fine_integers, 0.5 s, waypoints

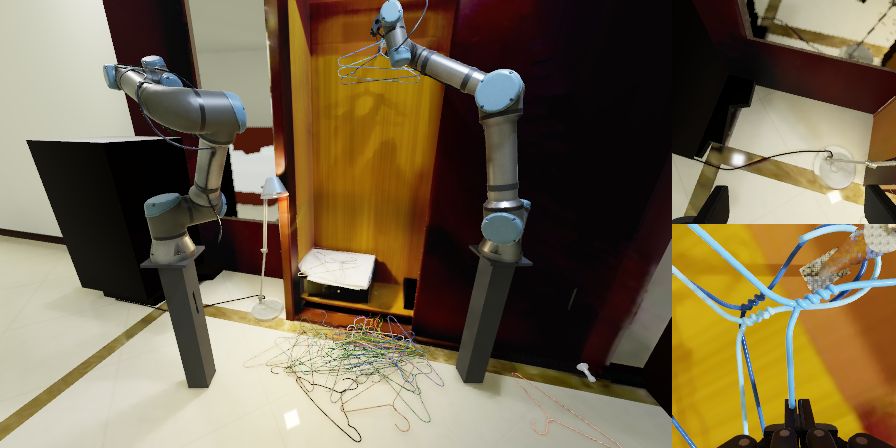R 457 -261 1466, 95 -29 -10, -5 -49 87, 4. L 380 710 1082, 49 0 -87, 1 -100 0, 88. Camera -946 46 1149, 93 -3 -35, -3 -100 1
45667,-26092,146606,17229,7035,13035,395,38022,71016,108226,-30392,-110,-7924,8758

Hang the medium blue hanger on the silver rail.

45632,-25415,143166,17231,7052,13020,0,38023,71017,108228,-30392,-110,-7924,8760
